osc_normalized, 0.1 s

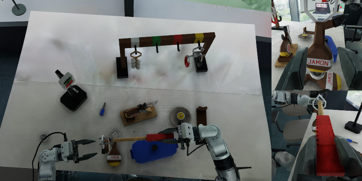R 250 -62 245, -12 98 -18, 99 12 1, 22. L 208 189 169, 26 -97 0, -97 -26 1, 42. Camera 73 27 1132, 37 1 -93, 6 -100 1

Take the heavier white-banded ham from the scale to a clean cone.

[0.000, 0.000, 0.000, 0.000, 0.000, 0.000, 1.00, -0.003, -0.002, 0.000, 0.004, 0.000, -0.004, -0.02]
